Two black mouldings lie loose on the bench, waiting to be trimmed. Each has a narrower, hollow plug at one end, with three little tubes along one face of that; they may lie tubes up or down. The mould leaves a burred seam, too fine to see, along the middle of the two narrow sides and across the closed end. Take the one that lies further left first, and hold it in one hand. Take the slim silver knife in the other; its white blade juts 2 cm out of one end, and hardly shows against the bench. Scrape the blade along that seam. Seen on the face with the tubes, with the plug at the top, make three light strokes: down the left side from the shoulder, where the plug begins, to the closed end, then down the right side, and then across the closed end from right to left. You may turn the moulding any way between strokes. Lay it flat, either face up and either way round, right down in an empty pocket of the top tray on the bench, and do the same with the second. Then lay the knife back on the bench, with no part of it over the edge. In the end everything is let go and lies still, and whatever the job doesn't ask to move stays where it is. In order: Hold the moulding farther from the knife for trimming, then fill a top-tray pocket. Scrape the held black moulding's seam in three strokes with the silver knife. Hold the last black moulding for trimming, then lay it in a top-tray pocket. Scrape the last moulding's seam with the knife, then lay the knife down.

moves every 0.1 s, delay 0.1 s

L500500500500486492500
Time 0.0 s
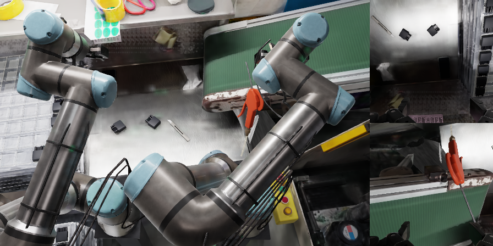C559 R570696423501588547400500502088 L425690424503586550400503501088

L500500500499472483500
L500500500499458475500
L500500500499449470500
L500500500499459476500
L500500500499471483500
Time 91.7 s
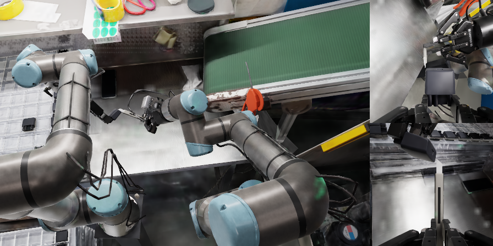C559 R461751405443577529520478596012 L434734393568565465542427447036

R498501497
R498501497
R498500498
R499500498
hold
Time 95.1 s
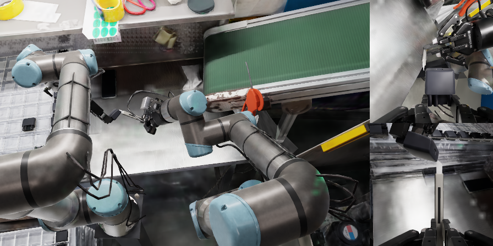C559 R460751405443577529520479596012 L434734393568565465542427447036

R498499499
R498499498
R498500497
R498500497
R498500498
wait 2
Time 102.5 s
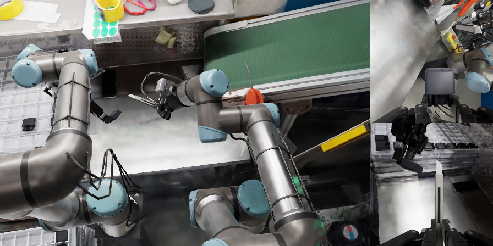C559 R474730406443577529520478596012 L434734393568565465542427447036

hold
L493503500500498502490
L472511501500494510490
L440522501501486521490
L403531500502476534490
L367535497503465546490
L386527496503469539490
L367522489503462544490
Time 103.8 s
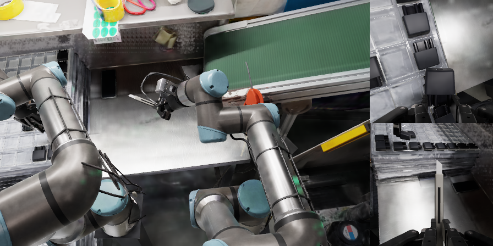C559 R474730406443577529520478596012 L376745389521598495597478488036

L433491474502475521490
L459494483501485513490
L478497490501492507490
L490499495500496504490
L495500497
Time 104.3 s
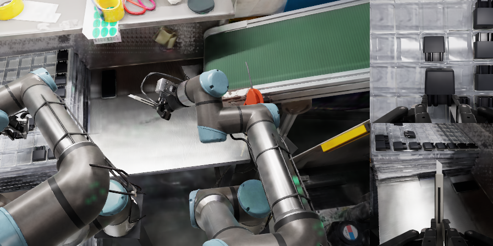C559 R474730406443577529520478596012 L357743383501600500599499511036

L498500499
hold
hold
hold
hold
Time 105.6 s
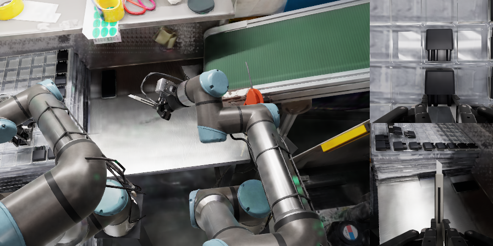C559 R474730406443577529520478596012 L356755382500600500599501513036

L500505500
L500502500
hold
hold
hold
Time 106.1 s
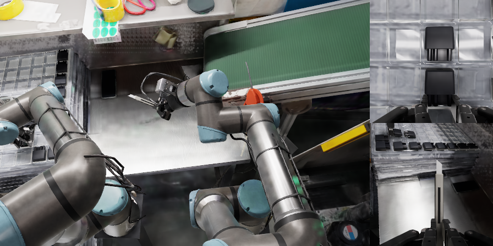C559 R474730406443577529520478596012 L356757382500600500599500513036

hold
L500499500500500499514
L500499500500500500512
L500499500500500500512
L499499500500500500512
L499499500500500500508
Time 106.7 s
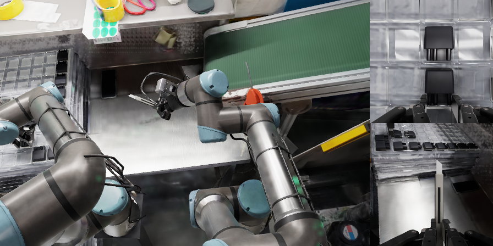C559 R474730406443577529520478596012 L356757382500600500599500512045

hold
hold
hold
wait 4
L501492499500500500513
L501483499500500500513
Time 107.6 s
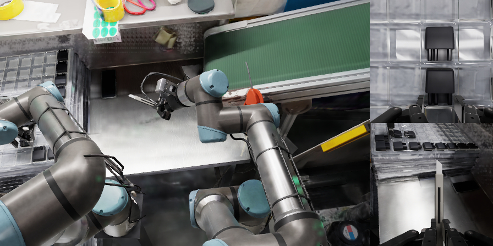C559 R474730406443577529520478596012 L356756382500600500599500512049

L506467493500500500526
L509453488500500500525
L517447479500500500527
L522445472500500500526
L519458475501500500514
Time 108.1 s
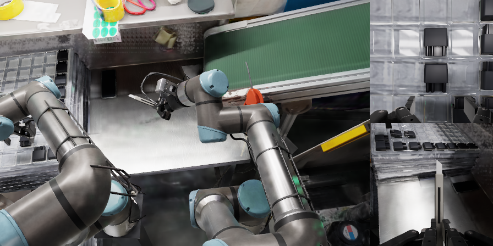C559 R474730406443577529520478596012 L358747380500600499599500512074

L514471482501500500513
L509484489
L505492494
L502496497
L501498499
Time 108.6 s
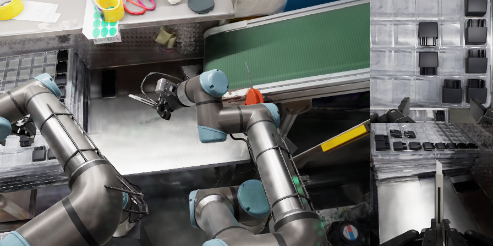C559 R474730406443577529520478596012 L362738374500600500599500512088

hold
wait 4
R499503502499501499490
R497512505496501497490
R493527510492502493490
R487545515487502489490
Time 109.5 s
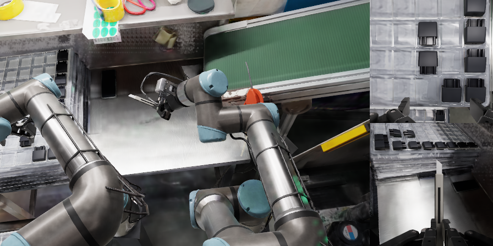C559 R473731406444577529520479596012 L362738374500600500599500512088

R480564519483503484490
R474583520480503479490
R468600518479503475490
R465614513480503471490
R463622507483502470490
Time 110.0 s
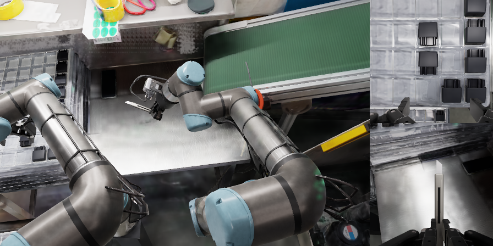C559 R468751412459590515521493598012 L362738374500600500599500512088

R464623500487502469490
R468616494490501471490
R474601491494500475490
R481577491496500481490
R488551493498500488490
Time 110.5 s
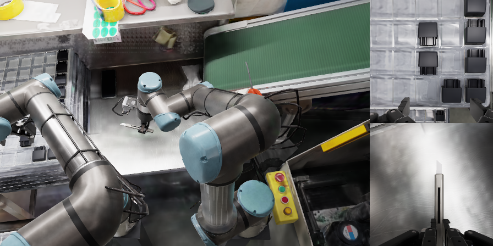C559 R458785412487599502522501598012 L362738374500600500599500512088

R493530495499500493490
R496516497500500496490
R498508498
R499504499
R499502499
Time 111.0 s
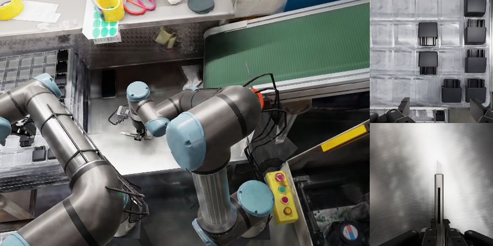C559 R456795411496600501522500598012 L362738374500600500599500512088

hold
hold
hold
R500499500500500500519
R500499500500500501519
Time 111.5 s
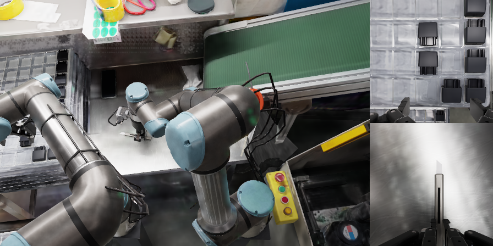C559 R455795411496600501522500598012 L362738374500600500599500512088

R500499500500500501519
R500499500500500501519
R500500500500500500515
hold
hold
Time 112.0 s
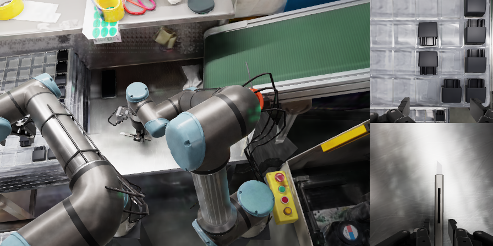C559 R455795411496600501522500598031 L362738374500600500599500512088

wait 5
R500490500499500500519
R500479500500500500519
R503459500500500501538
R505442501500500501538
R510430502500500501540
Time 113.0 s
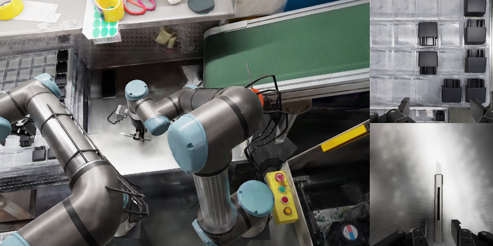C559 R456791411496600501522500598045 L362738374500600500599500512088

R514423503500500501538
R512439502500500500529
R509457501500500500519
R505475500500500500512
R503487500
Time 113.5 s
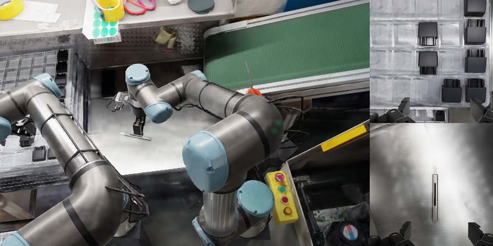C559 R458773411496600501522500598086 L362738374500600500599500512088

R502493501
R501497501
hold
hold
R499502500
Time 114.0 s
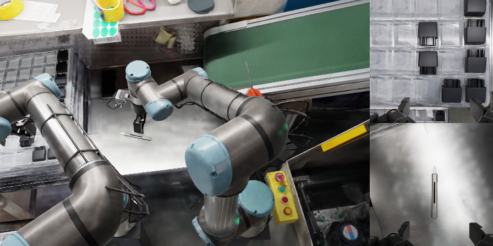C559 R459770411496600501522500598088 L362738374500600500599500512088

R499502500
R499502500
R499502500
R500502499
hold
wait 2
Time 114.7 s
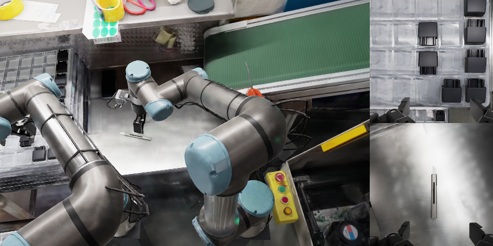C559 R459770412496600501522500598088 L362738374500600500599500512088

hold
hold
hold
hold
hold
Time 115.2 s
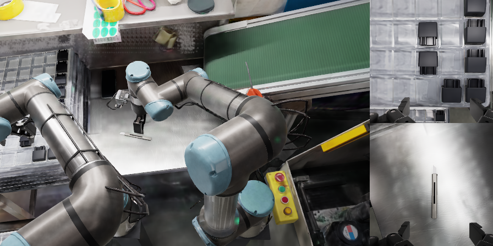C559 R459770411496600501522500598088 L362738374500600500599500512088

hold
hold
hold
hold
hold
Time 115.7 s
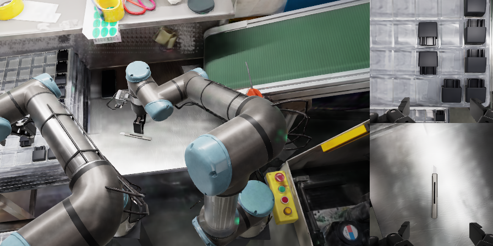C559 R459770411496600501522500598088 L362738374500600500599500512088

hold
hold
hold
hold
hold
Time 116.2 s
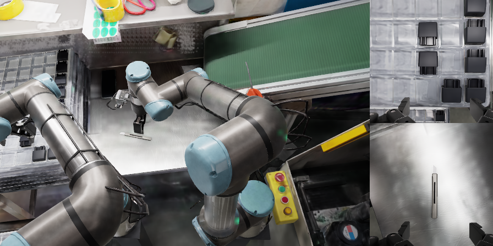C559 R459770411496600501522500598088 L362738374500600500599500512088

done
